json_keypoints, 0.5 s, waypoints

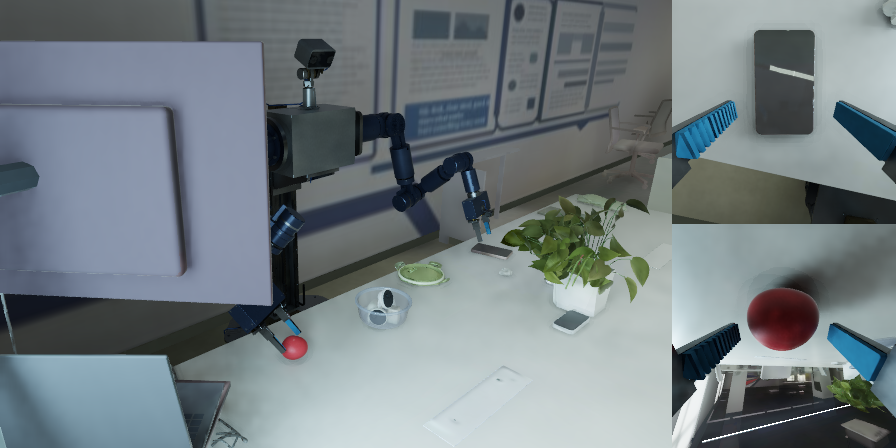R 493 -454 49, 64 30 -71, -42 91 0, 83. L 481 546 68, 34 6 -94, 18 -98 0, 92. Base. Camera 1388 -1152 783, -67 66 -34, 70 72 0
{"right": {"points": [416.2, -489.8, 134.3, 514.5, -501.0, 49.1, 471.5, -407.6, 49.3]}, "left": {"points": [440.6, 538.9, 181.2, 491.4, 491.4, 68.6, 470.8, 601.2, 68.3]}, "base": [0.0, 0.0, 0.000]}

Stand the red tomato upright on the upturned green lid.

{"right": {"points": [425.8, -485.2, 113.9, 522.9, -494.0, 28.7, 482.1, -405.5, 28.7]}, "left": {"points": [440.7, 538.9, 181.2, 491.5, 491.5, 68.6, 470.9, 601.1, 68.4]}}
